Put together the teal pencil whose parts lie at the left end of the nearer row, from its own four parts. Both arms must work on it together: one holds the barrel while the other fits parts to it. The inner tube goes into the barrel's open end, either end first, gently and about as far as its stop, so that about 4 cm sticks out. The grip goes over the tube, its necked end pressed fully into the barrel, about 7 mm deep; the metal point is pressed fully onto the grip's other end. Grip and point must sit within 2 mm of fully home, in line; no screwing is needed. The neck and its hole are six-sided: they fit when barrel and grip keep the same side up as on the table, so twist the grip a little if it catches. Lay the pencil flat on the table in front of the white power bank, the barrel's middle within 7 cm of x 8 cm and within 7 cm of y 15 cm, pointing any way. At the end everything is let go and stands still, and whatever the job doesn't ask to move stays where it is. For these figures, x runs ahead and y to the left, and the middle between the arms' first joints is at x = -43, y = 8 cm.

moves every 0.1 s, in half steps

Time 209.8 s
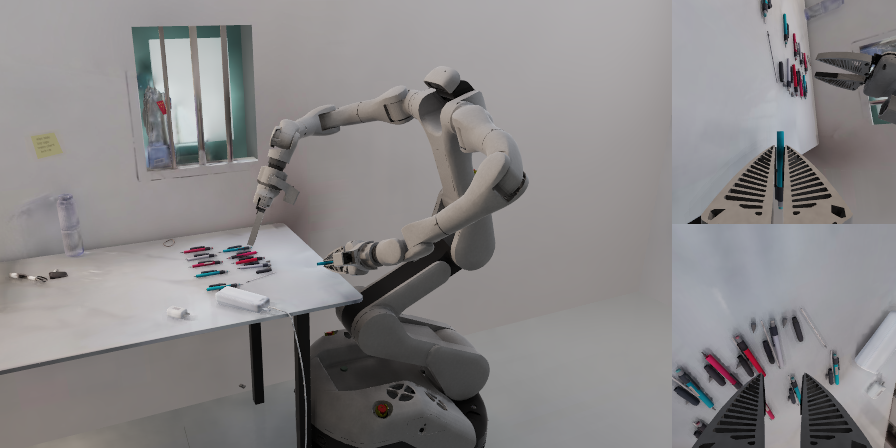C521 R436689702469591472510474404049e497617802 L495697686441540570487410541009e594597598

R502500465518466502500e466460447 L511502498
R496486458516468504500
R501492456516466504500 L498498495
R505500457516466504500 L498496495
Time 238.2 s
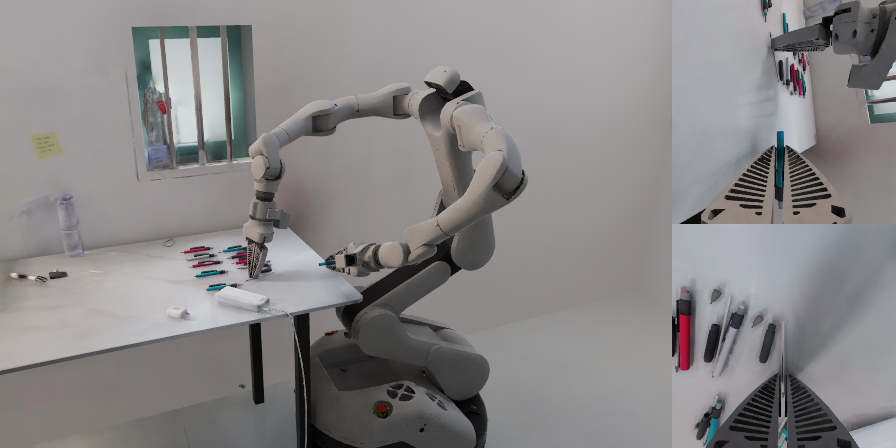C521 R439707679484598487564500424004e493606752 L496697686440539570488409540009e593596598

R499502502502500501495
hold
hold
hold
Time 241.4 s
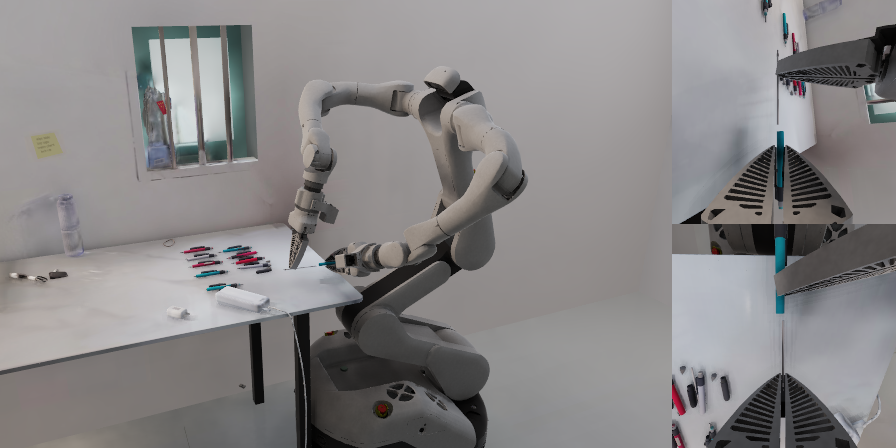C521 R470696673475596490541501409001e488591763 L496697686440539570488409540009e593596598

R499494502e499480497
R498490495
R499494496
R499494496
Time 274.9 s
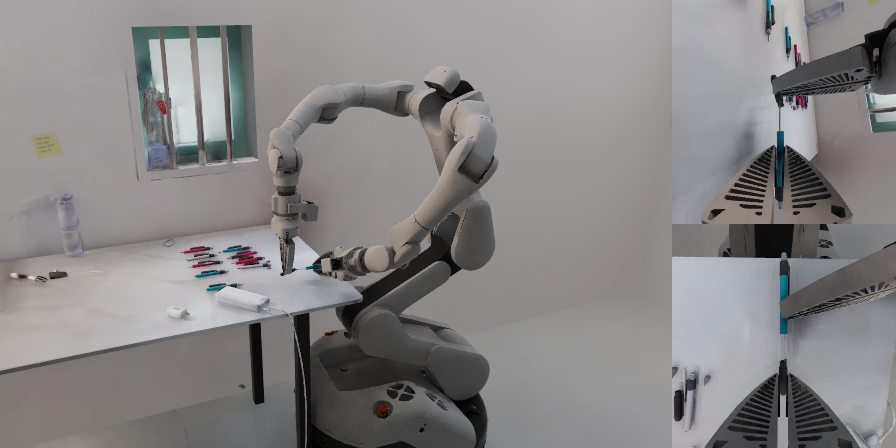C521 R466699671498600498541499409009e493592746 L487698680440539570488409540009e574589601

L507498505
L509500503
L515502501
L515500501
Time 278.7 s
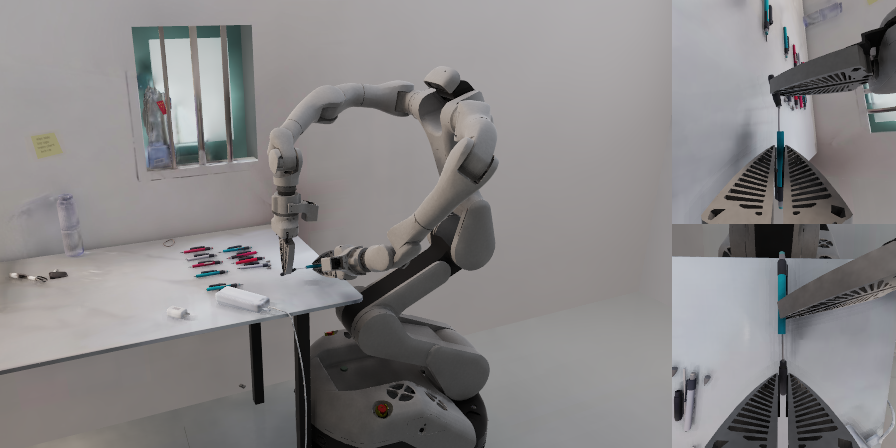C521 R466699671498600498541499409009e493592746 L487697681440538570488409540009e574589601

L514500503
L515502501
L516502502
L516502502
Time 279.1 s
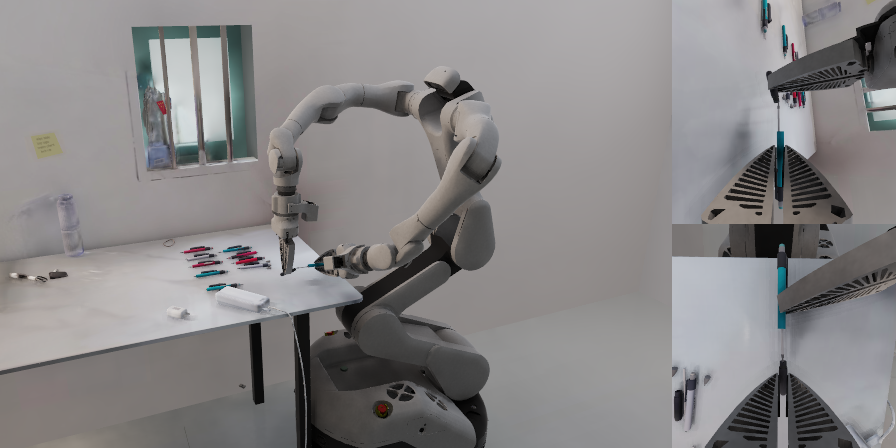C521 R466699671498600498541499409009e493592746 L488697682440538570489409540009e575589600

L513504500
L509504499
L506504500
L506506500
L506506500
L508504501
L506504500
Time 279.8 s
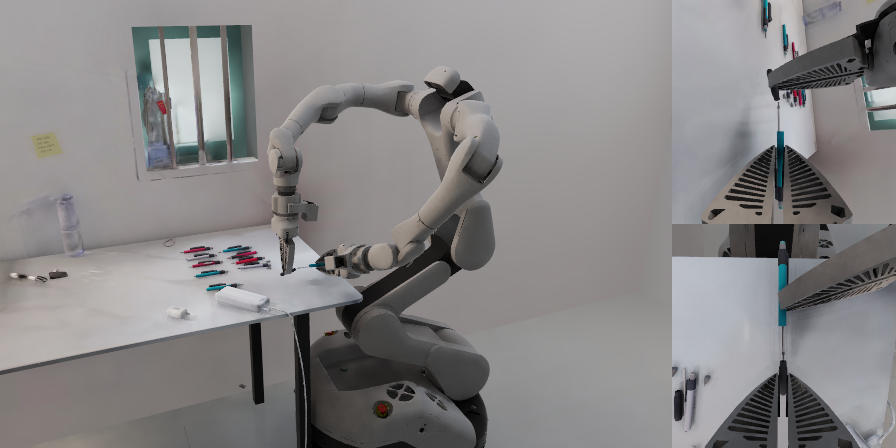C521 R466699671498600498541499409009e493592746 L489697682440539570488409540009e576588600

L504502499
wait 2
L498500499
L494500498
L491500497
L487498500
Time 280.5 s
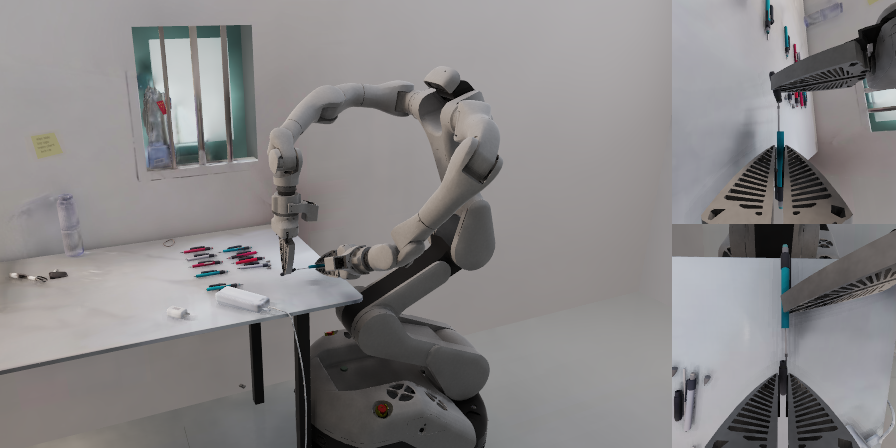C521 R466699671498600498541499409009e493592746 L488697680440539570488409540009e576588600

L489498502
L492498504
L494498504
L494498504
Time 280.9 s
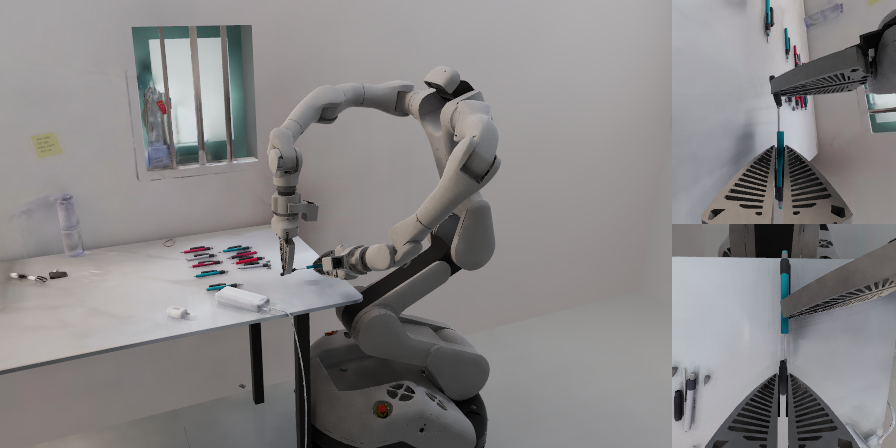C521 R466699671498600498541499409009e493592746 L487697680440539570488409541009e575588600

L494498504
L494500504
L494502504
L495502502
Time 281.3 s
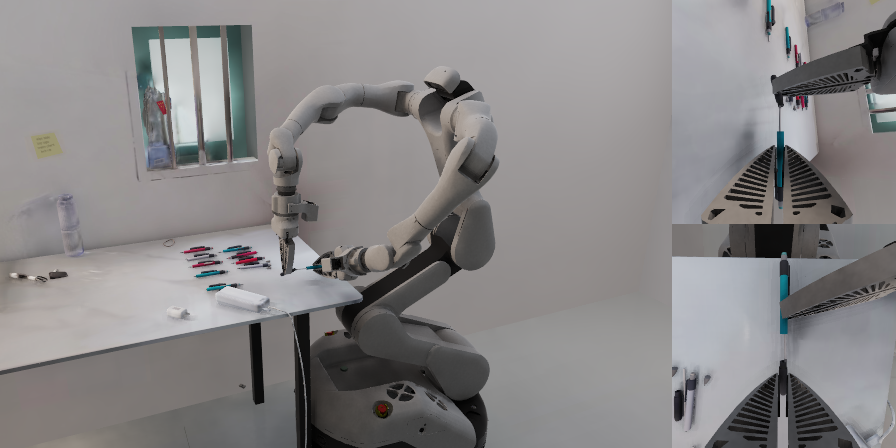C521 R466699671498600498541499409009e493592746 L487698680440540570488409541009e574589601

L495500502
L495498502
L494496504
L494496504
L495496502
L495496502
L496498501
L496498501
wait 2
L500498500
L504498501
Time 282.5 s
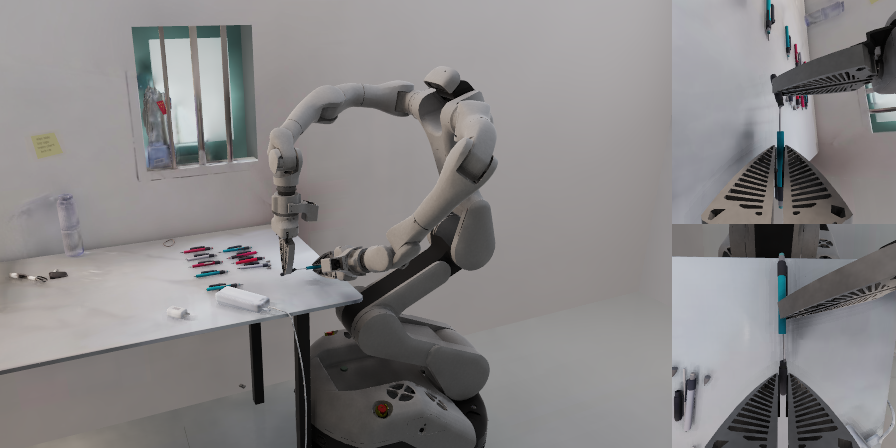C521 R466699671498600498541499409009e493592746 L486698681441539570488409540009e573589601

L508498503
L510500501
L513500500
L515500501
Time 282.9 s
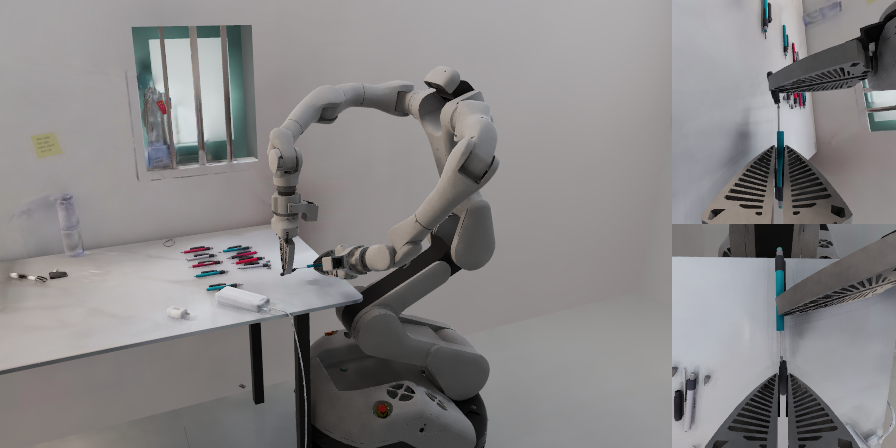C521 R466699671498600498541499409009e493592746 L488697682440538570488409540009e574589601

L515500501
L513500500
L509502499
L507504498
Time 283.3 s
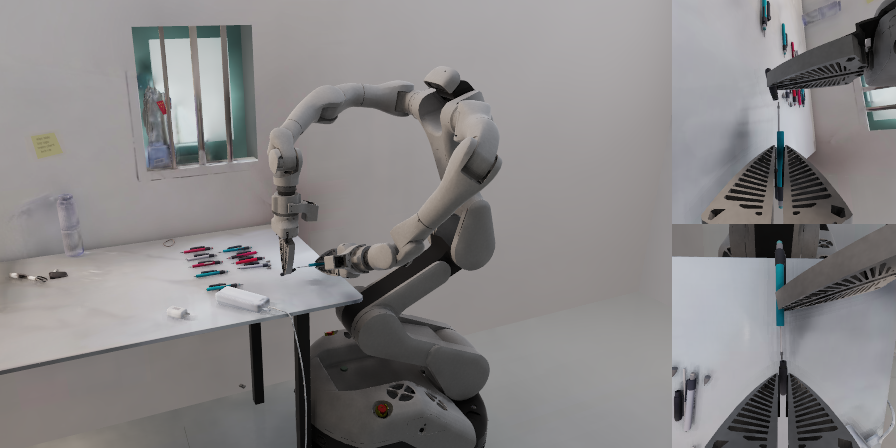C521 R466699671498600498541499409009e493592746 L489696682440538570489409540009e576589600

L506504496
L508504496
L507506498
L507506498
L504504499
L504502499
hold
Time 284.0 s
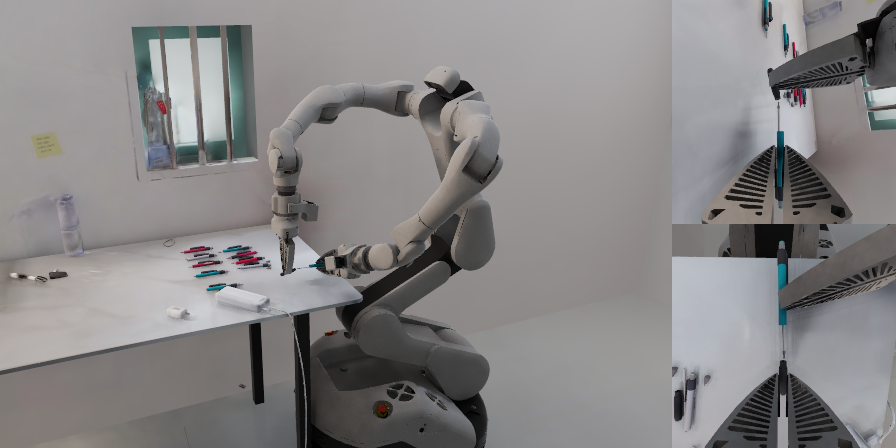C521 R466699671498600498541499409009e493592746 L489697682440539570488409540009e576589600

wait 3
L496500499
L492500497
L491500497
L489498500
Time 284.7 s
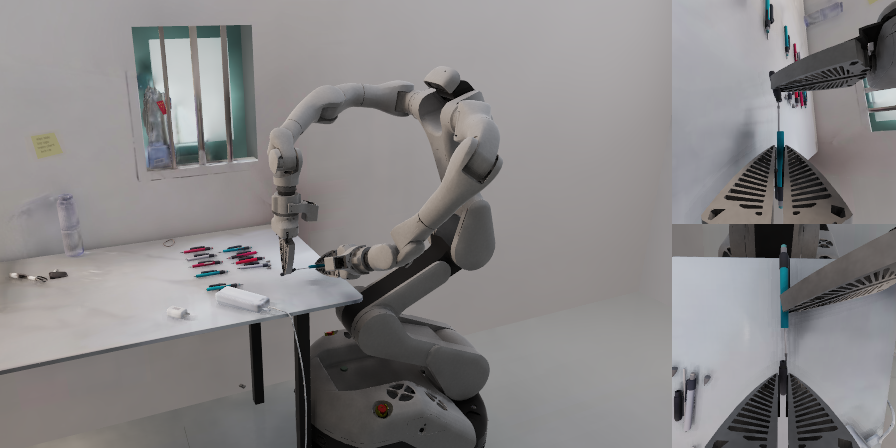C521 R466699671498600498541499409009e493592746 L488697681440539570488409541009e576588600

L489498502
L489498502
L492498504
L496498505
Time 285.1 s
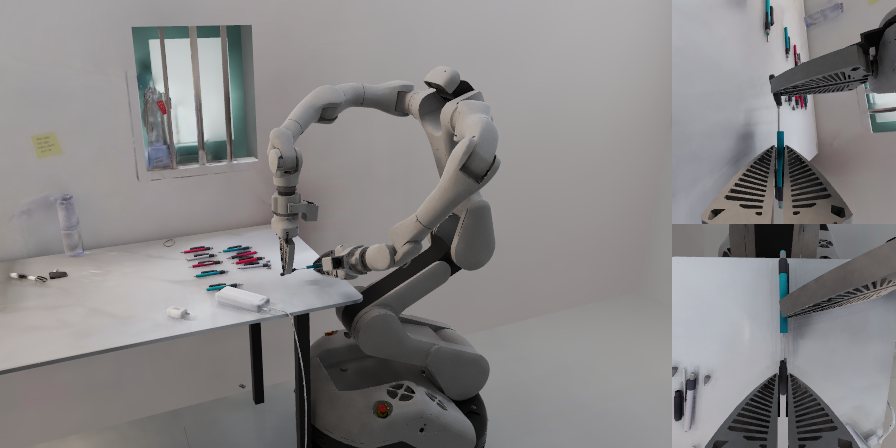C521 R466699671498600498541499409009e493592746 L487697680440539570488409541009e575588600

L499498504
L499496504
hold
hold
L497498503
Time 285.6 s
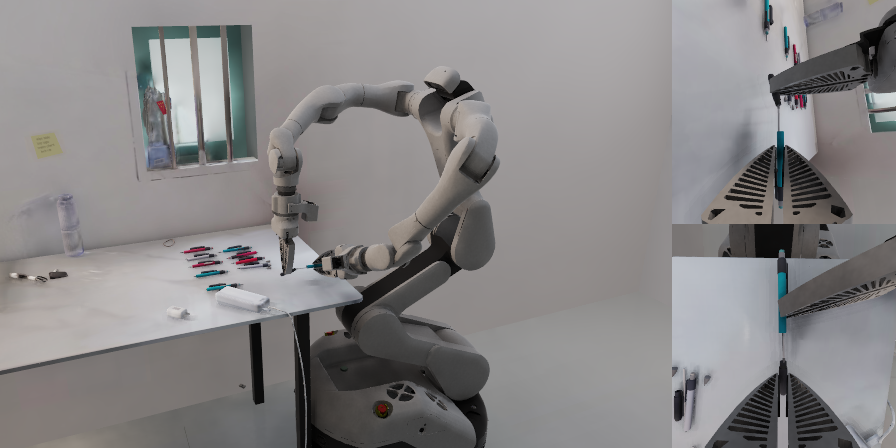C521 R466699671498600498541499409009e493592746 L487697681440539570488409540009e574588601

L497498503
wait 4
R499500502
hold
R499500502
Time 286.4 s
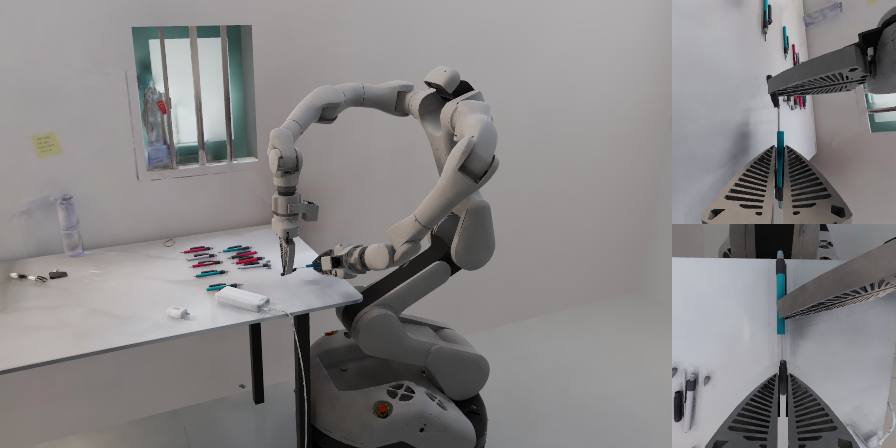C521 R467699671498600498541499409009e493592746 L487697681440539570488409540009e574588601

R499498502
hold
hold
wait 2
R499498502
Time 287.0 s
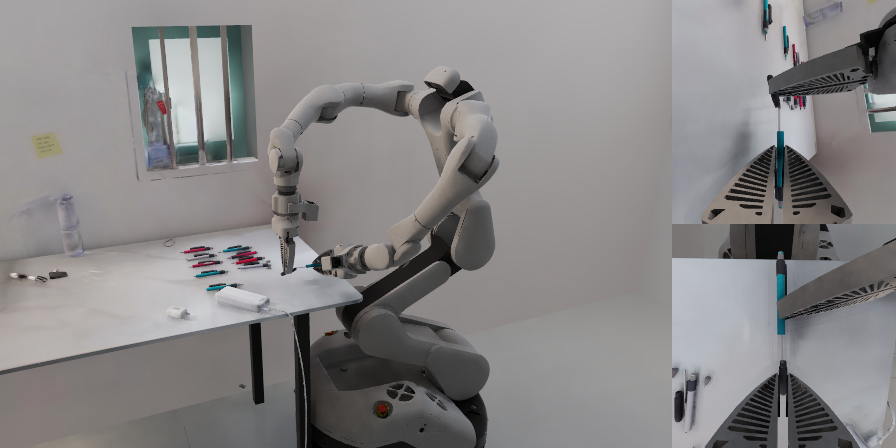C521 R467698672498600498541499409009e493592746 L487697681440539570488409540009e574588601

hold
R499498502
R499498502
R499496502
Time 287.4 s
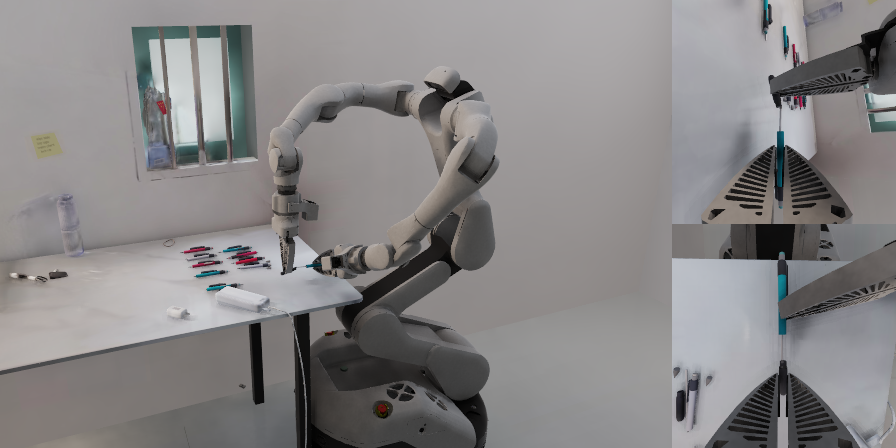C521 R466698672498600498541499409009e493591747 L487697681440539570488409540009e574588601

R499496502
hold
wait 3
R500498500
R501498503
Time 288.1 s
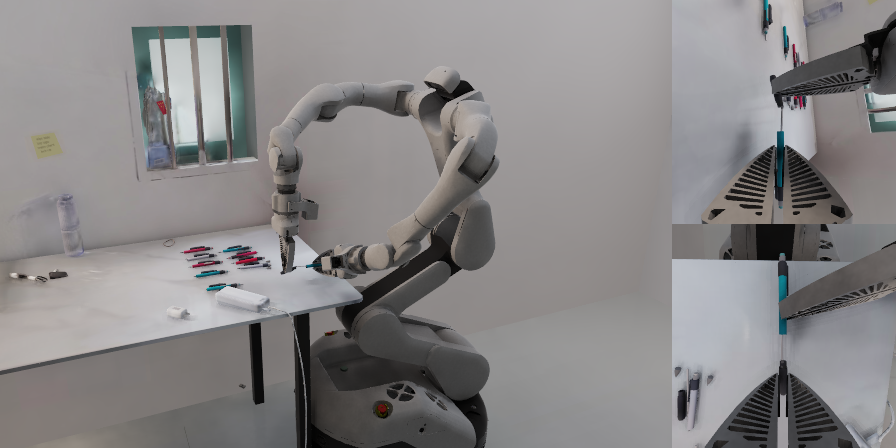C521 R466697672498600498541499409009e493591747 L487697681440539570488409540009e574588601

R501496503
R501496503
hold
hold
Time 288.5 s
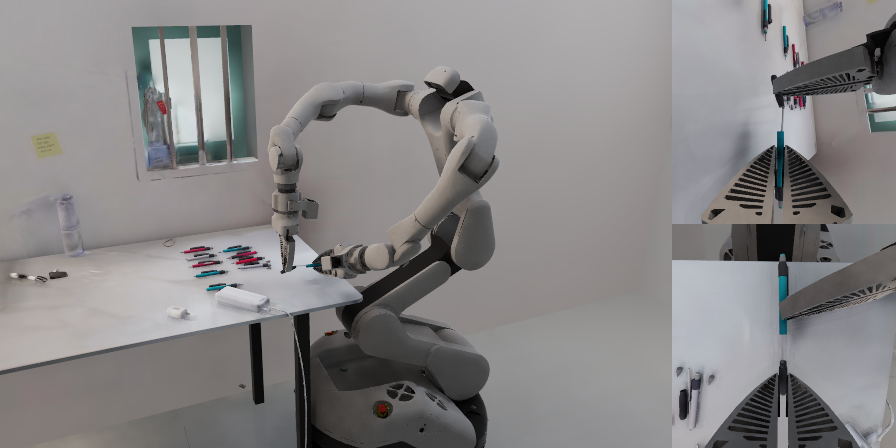C521 R466697672498600498541499409009e493590747 L487697681440539570488409540009e574588601

hold
hold
R499500502
hold
hold
R497500503
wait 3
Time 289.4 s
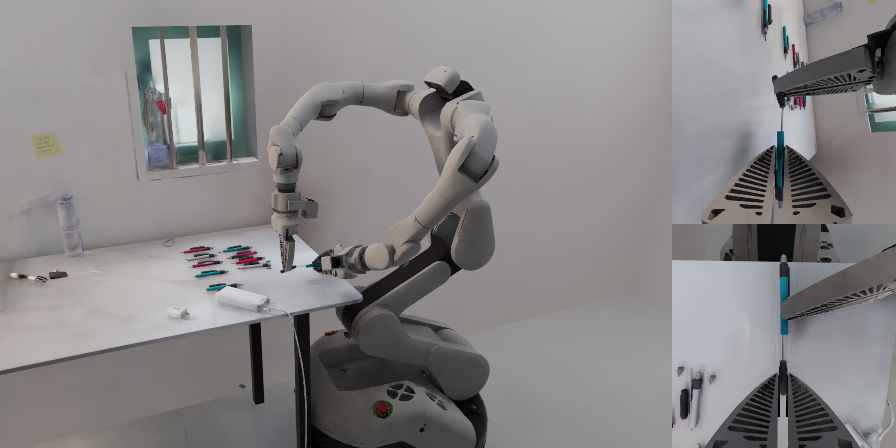C521 R466697672498600498541499409009e493590748 L487697681440539570488409540009e574588601

hold
hold
hold
hold
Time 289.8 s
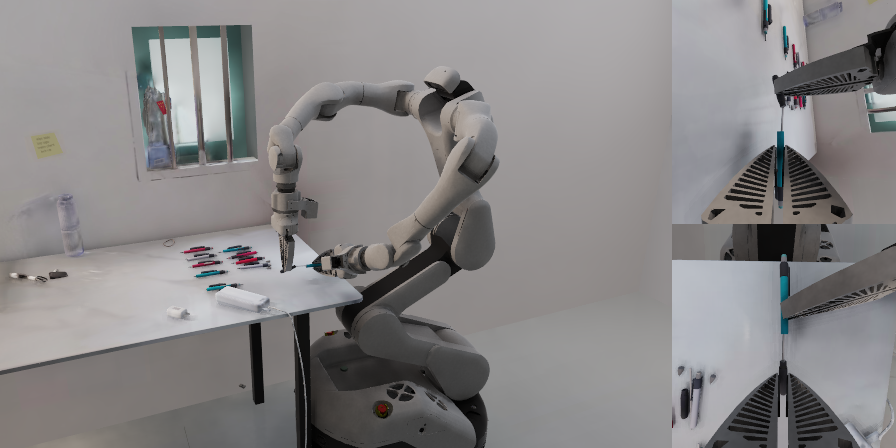C521 R466697673498600498541499409009e492590748 L487697681440539570488409540009e574588601

hold
R500500500499500502492 L497496501
L497494503
R501496498497498509492 L497494503
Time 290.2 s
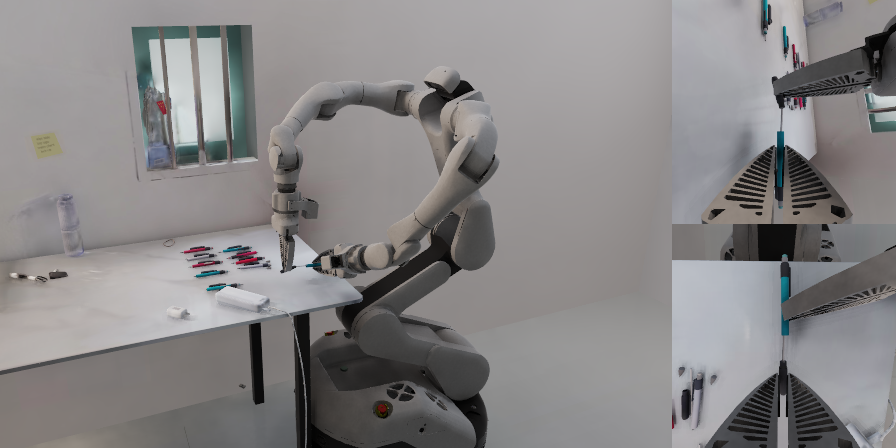C521 R466697673496600498541499409009e492589749 L486697681440539570488409540009e574588601

R501494496495498515492 L497494501
R503490497491498518492 L497496501
R504490499489498519492 L497496501
R504488499489500517492
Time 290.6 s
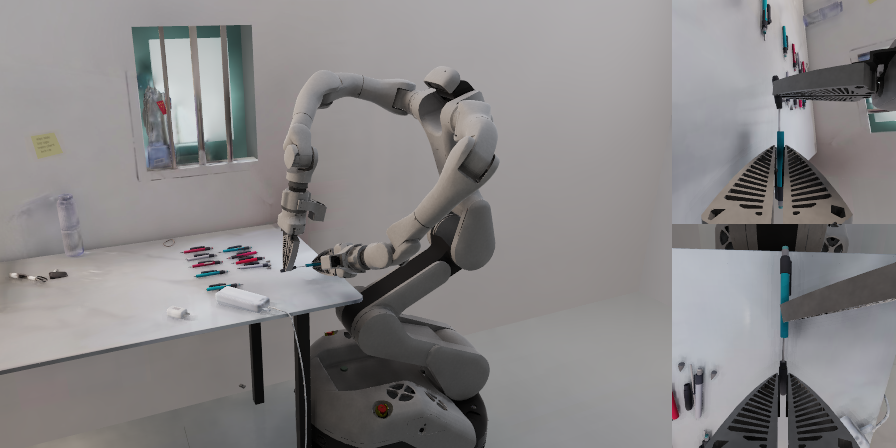C521 R466697673484598492542500409009e490581756 L486696682441539570488409540009e574588601

R506490500492500516492
R508492501493500513492
R510494501494500511492
R508496501496500505492
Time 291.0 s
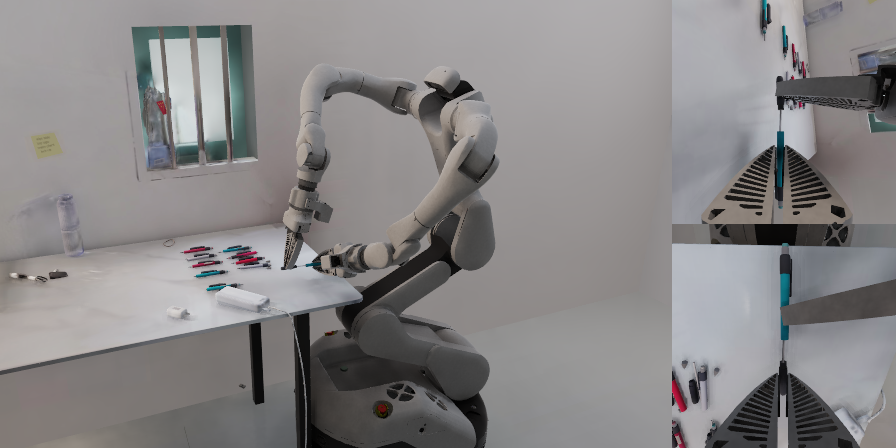C521 R467696673476596489542500409009e489576759 L486696682441539570488409540009e574588601

R509498499
R507498498
R507498498
R507500498
R507500498
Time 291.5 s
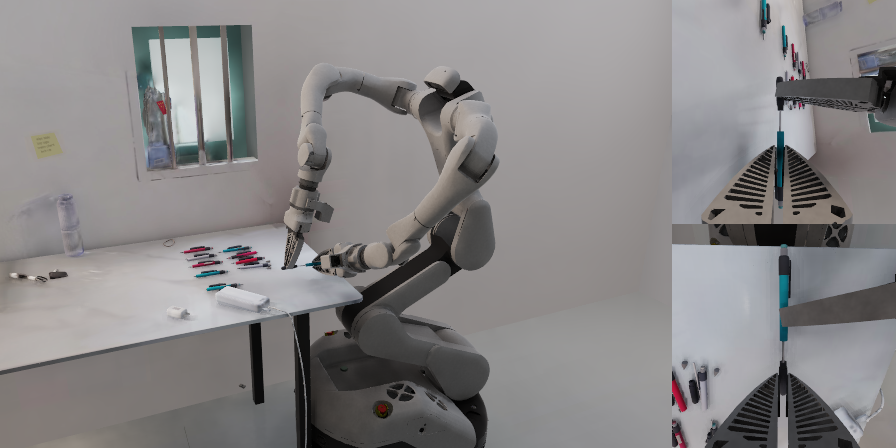C521 R467695673476596488542499409009e489576760 L486696682440539570488409540009e574588601

R504500499
hold
hold
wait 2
L499502497
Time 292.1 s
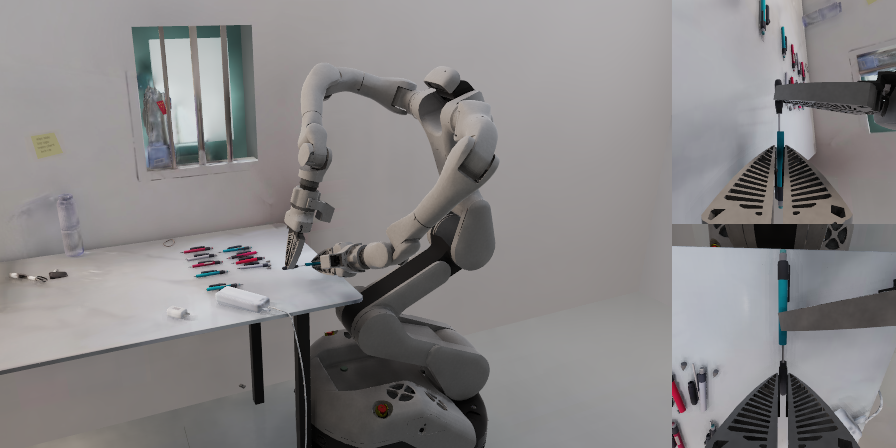C521 R468695673476596488542499409009e489576760 L486696681440539570488409540009e574588601

L497504497
L494502498
L490500499
L500500500
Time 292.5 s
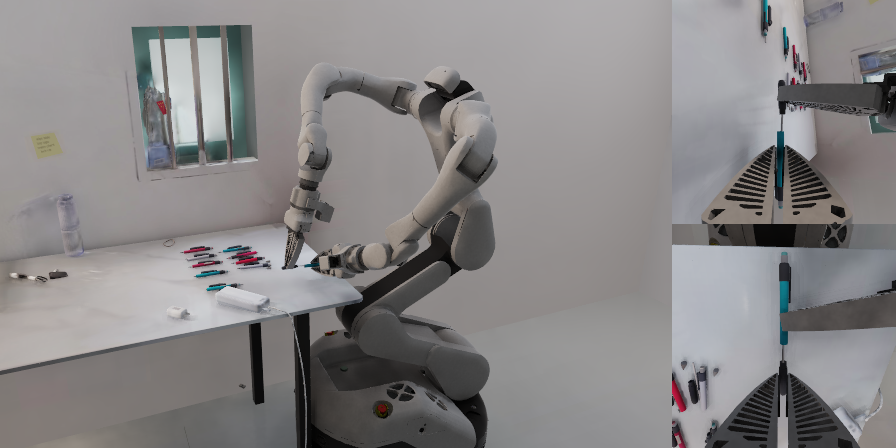C521 R467695673476596488542499409009e489576760 L485697681441539570488409540009e573588601

L500500500
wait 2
L502498501
L502496501
L504496501
L504496501
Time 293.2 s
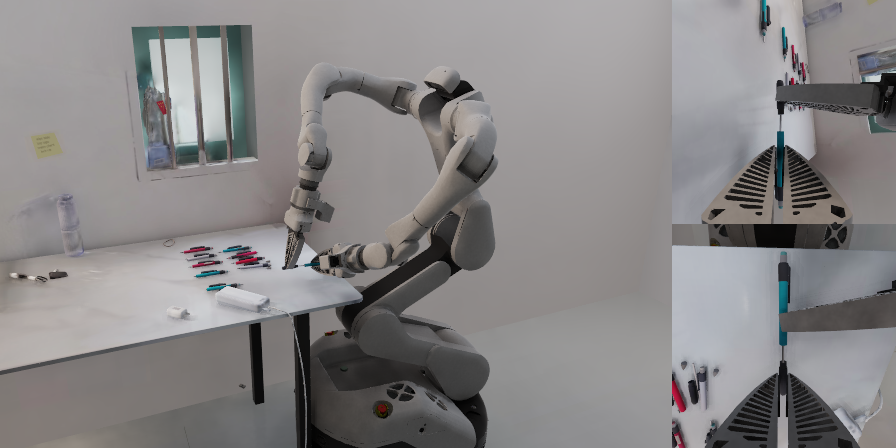C521 R468695673476596488542499409009e489576760 L485696681440539570488409540009e574588601

L504498501
hold
hold
hold
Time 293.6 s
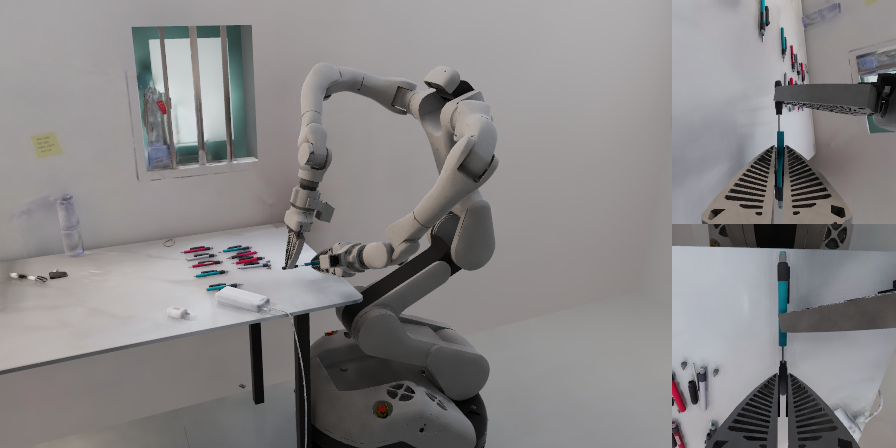C521 R468695673476596488542499409009e489576760 L485696681440539570488409540009e574588601

hold
hold
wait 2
L498500499
L494500498
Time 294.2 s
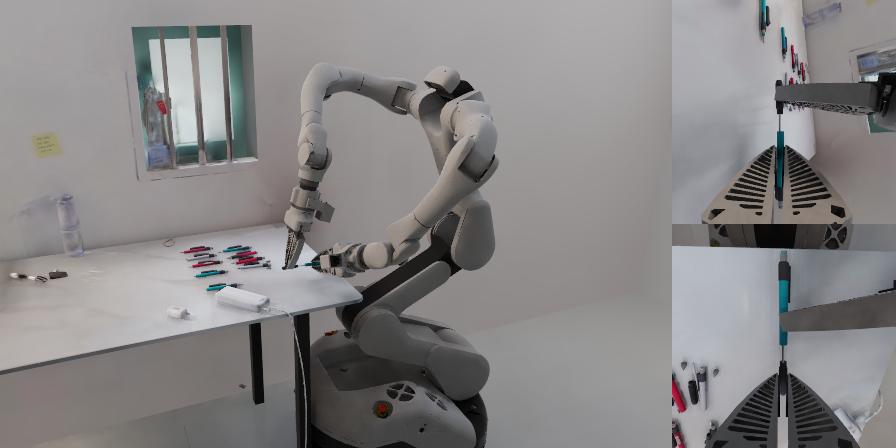C521 R468695673476596488542499409009e489576760 L486696681440539570488409540009e574588601

L491500497
L486498497
L484498496
L500500500
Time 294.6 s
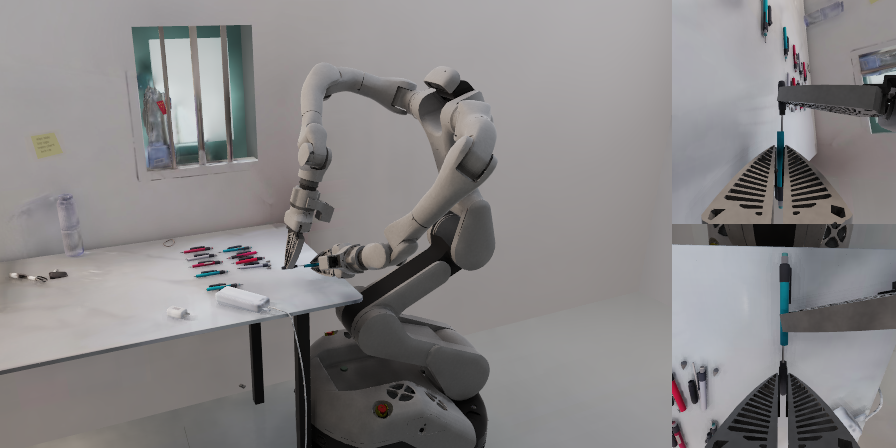C521 R467695673476596488542499409009e489576760 L485696681441539570488409540009e573588601

L500500500
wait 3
L494496500
L492494499
L488494498
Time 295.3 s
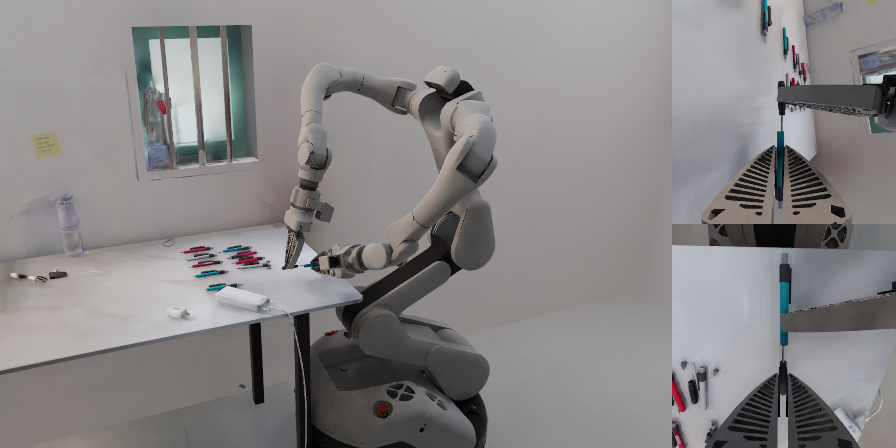C521 R467695673476596488542499409009e489576760 L485696681441539570488409540009e573588601

L485494495
L481494493
L500500500
L500500500500500500492
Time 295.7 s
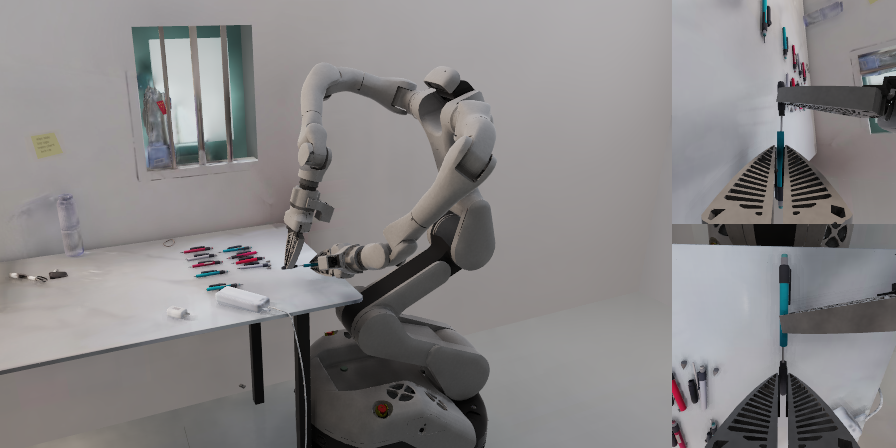C521 R467695673476596488542499409009e489576760 L485696681441539570488409540009e573588601

hold
hold
hold
hold
R501502498
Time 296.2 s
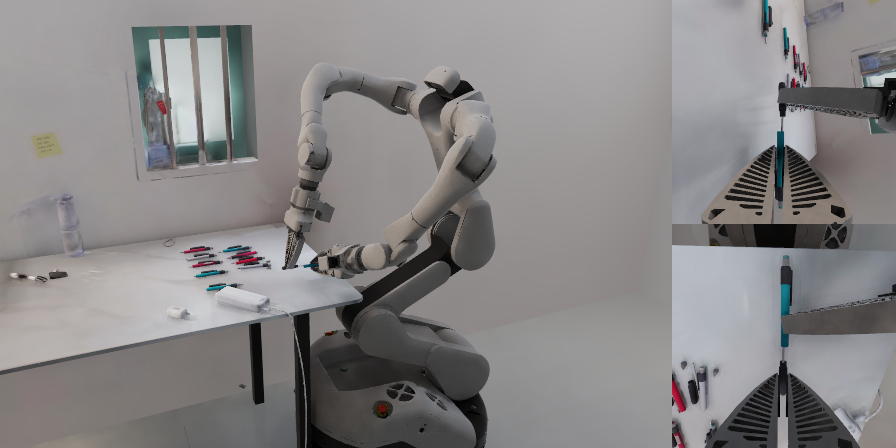C521 R468695673476596488542499409009e489576760 L485697680441539571487409540009e573588601

R503504497
R503504499
R503504499
R504504499
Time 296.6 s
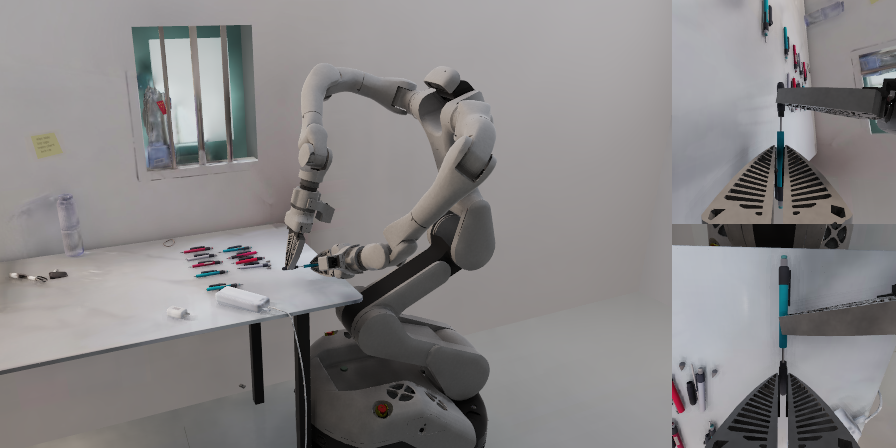C521 R468696673476596488542499409009e489576759 L485696680441539571487409540009e573588601

R506504502
R504502501
R501500503
hold
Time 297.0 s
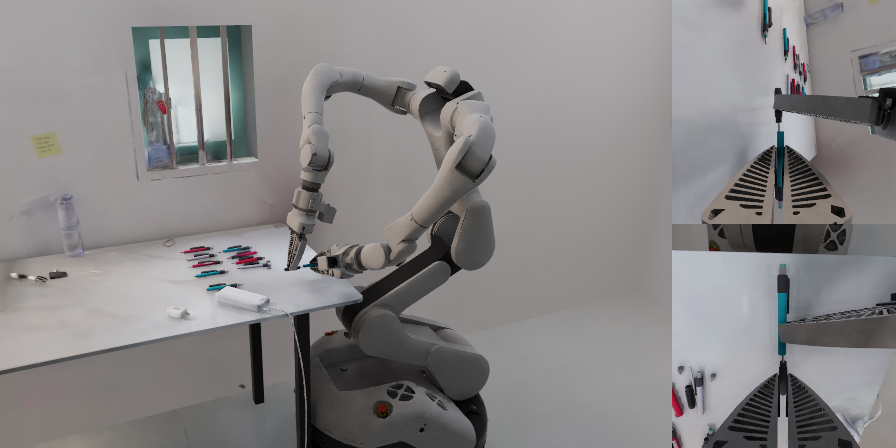C521 R469696673476596488542499409009e489576759 L484696680441539570487409540009e573588601

hold
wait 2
R499496502
R499496502
R499496502
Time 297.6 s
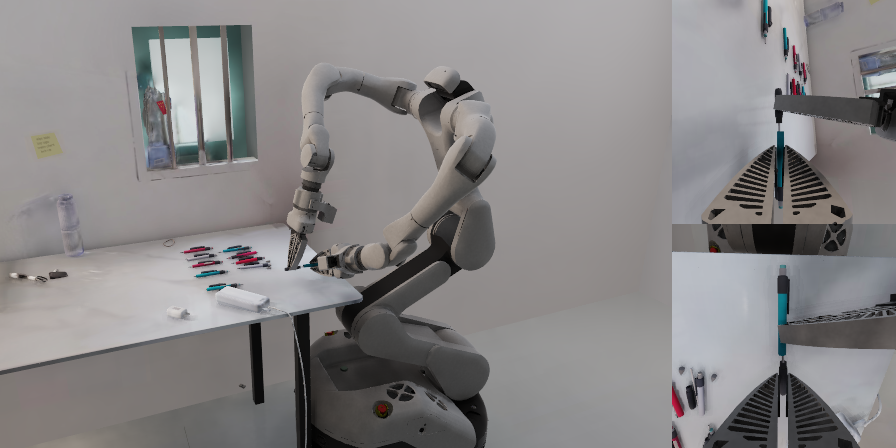C521 R470696674476596488542499409009e489576760 L485696680441539571487409540009e572588601

R501496503
R501496503
R499496502
R499496502
